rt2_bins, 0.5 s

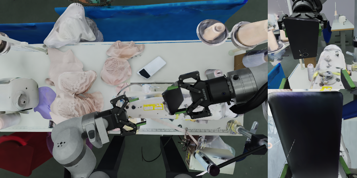R 555 -111 396, -26 90 -35, -94 -32 -12, 79. L 510 -16 339, 28 -96 0, -96 -28 0, 88. Camera 621 -20 909, -6 6 -100, -1 -100 -6

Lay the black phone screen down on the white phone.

0 123 132 136 139 137 126 145 131 119 129 128 129 124 1
